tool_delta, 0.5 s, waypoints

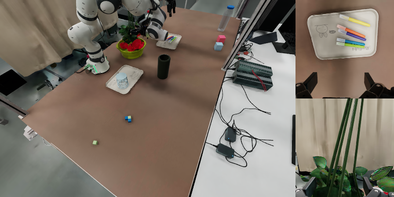R -153 525 1163, -82 5 56, 57 0 82, 89. L 228 498 1349, 23 97 -12, 48 0 88, 88. Camera 765, -2 81 58, 100 2 0

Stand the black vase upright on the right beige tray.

R511499426501503502500 L500500500500500500501
